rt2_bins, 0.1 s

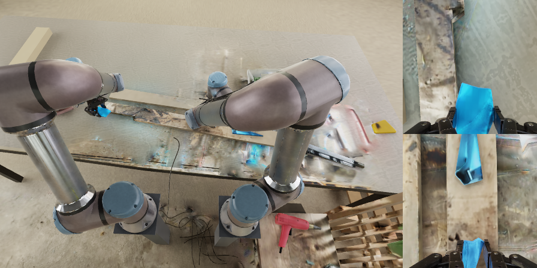R 451 -102 50, 0 0 -100, -98 22 0, 31. L 507 491 47, -1 0 -100, -97 23 0, 54. Camera -189 -41 976, 53 0 -85, 3 -100 2

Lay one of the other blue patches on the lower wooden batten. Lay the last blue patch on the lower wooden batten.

0 128 128 128 128 128 128 254 129 114 128 128 127 129 215
